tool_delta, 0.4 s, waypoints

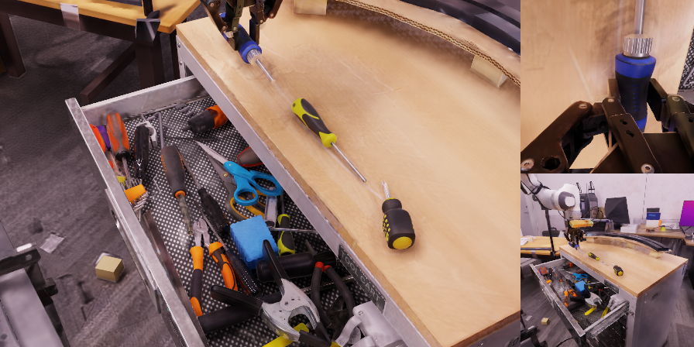R -25 504 850, -3 100 6, -88 0 -47, 32. Camera 539, 0 68 73, 100 0 0

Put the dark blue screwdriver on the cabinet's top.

R498498507499499500524
